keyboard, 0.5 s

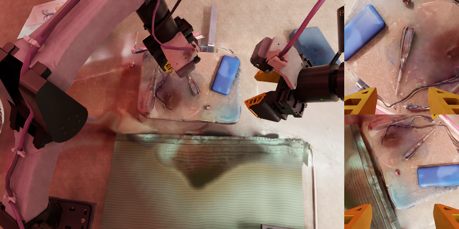R 147 391 156, -60 76 24, 43 6 90, 55. L -3 458 267, 34 92 -18, -83 21 -52, 46. Camera 552, -5 96 26, 100 5 0

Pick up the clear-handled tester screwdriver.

R> a1 r1 x1 L> x1
